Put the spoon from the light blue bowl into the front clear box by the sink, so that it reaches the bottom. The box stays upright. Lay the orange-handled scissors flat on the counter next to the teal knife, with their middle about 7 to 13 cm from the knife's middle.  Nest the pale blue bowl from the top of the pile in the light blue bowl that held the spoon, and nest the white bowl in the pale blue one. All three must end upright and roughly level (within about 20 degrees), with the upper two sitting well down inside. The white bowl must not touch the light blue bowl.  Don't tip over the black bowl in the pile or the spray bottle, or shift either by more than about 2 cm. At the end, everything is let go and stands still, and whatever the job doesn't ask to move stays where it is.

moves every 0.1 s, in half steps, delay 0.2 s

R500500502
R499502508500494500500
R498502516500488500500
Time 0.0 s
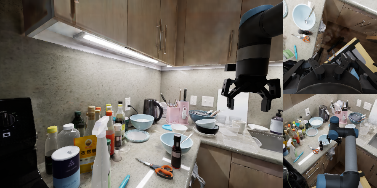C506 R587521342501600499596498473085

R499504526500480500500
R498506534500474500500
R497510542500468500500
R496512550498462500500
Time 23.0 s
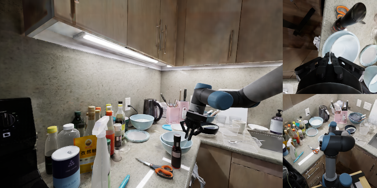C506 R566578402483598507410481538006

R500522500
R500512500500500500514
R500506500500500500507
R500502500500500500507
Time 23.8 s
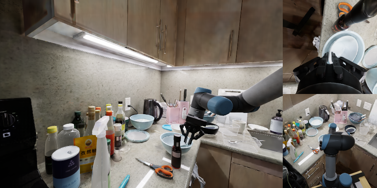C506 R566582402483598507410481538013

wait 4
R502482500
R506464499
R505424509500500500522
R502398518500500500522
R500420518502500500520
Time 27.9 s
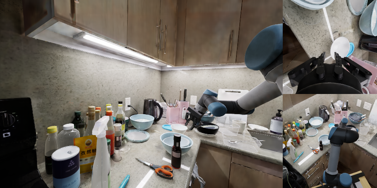C506 R590580455473590535446456572035

R486524512
R488524513500500500495
R490524513500500500495
R493520511
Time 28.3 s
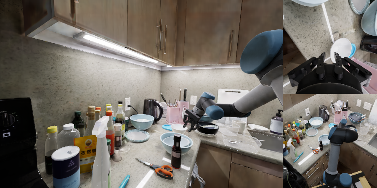C506 R587585457473590535446456572035

R493516509
R495508505500500498470
R498502504500500498470
R498498502500500500473
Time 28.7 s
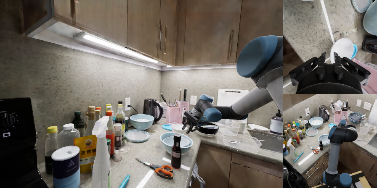C506 R586589459473590535446456572028

R498496502500500500488
R498498500500500500494
R500498500500500500494
R500498500500500500494
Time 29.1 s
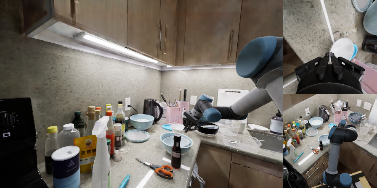C506 R586589459474590535446456572006

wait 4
R500490500
R500482500
R500456500
R500434502
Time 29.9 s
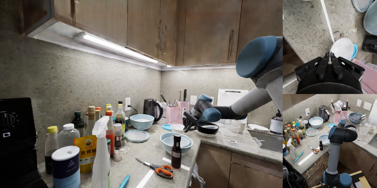C506 R586589459474590535446457572006

R500410502
R500404502
R500432502
R499466504
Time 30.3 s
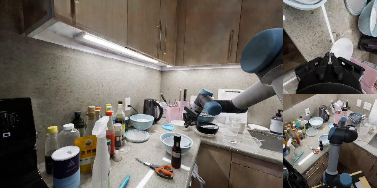C506 R586578458474590534446457572006

R499492504
R500494502
R500494502
R500494502
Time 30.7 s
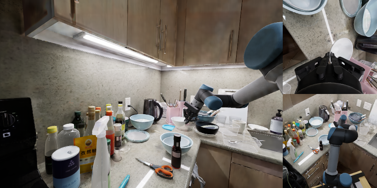C506 R586572459474590534446457572006

R500496502
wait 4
R489492478500492500494
R458476418498476498494
R423462341495454495494
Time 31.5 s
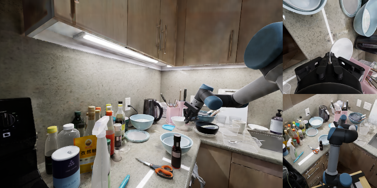C506 R586572459474590535446457572006

R400458276495438495494
R402464254494434497494
R418478270496440499494
R448490338496458499494
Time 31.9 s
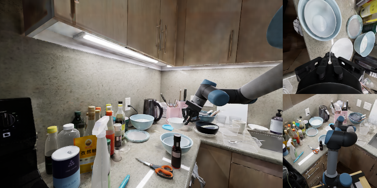C506 R570564424467592522424460551006

R476500422498480500494
R493502479
R498504498
R500504498
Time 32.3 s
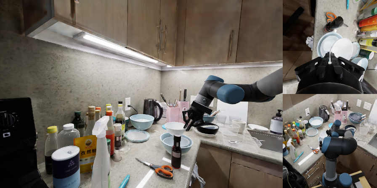C506 R564563404464592515416461537006

R500504498
R500504498
R500504498
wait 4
R500512500
R500522500
R500530500500498500494
R500530500
R500530500
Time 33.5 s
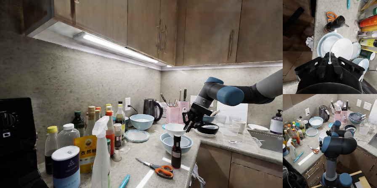C506 R564565403464592514416461537006

R502530500502498500494
R502530500
R502530500
R500528502
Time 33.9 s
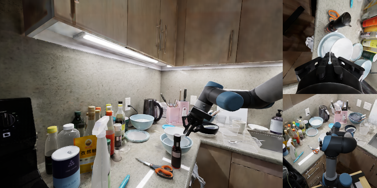C506 R564571403463592514415461536006

R500528502
R500528502
R500530500
R500528500
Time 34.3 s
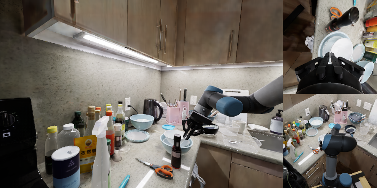C506 R564576403463592514415461535006

R500526500
R500522502
R500518502
R500510502500502500514
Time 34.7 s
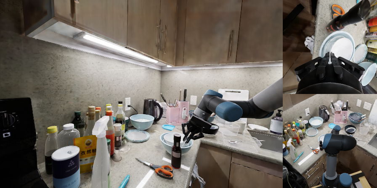C506 R564581403463592514415461535006

R500504500500502500507
R500500500500500500507
hold
hold
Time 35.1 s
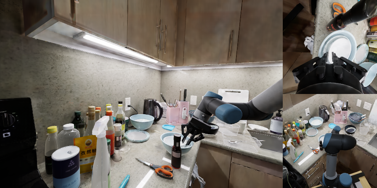C506 R564583403463592514415460536014

hold
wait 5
R504484499
R508468497
R496434499500500498508
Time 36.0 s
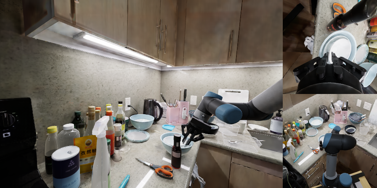C506 R564583403463592514415461536013

R477412505500500500508
R450396512502500500514
R436396514502500500507
R427398517502500500513
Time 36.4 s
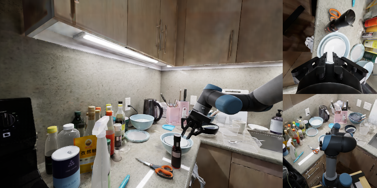C506 R561569404463592514415461536022

R427396517500500500507
R427398517500500500514
R426396515500500500508
R453434508500500500506
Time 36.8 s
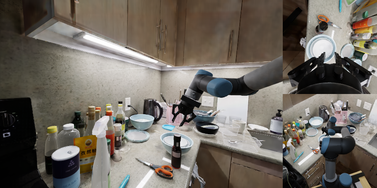C506 R550553407464592514415461536035

R479470503
hold
hold
hold
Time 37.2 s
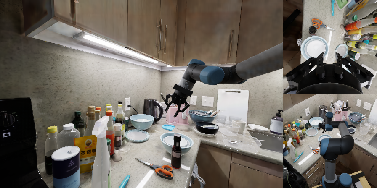C506 R542543408464592514415461536042

R498502498
R496506498498504500500
R493510495496510499500
R489516491492516499500
R486522486490520501500
R482528484486524500500
R480532481484530500500
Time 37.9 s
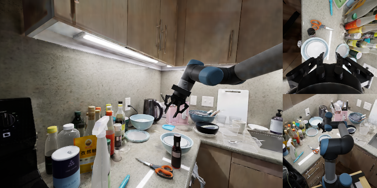C506 R541544407465593514418462542042

R476536479482534498500
R475538477484536498500
R473540474482538496500
R473542472482542496500
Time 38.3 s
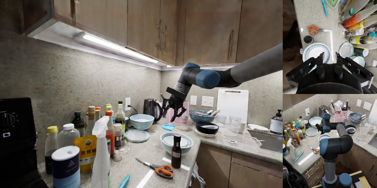C506 R536550404468594511429468563042

R472544470480546495500
R472546468482548496500
R472548466482548496500
R472548464482550496500
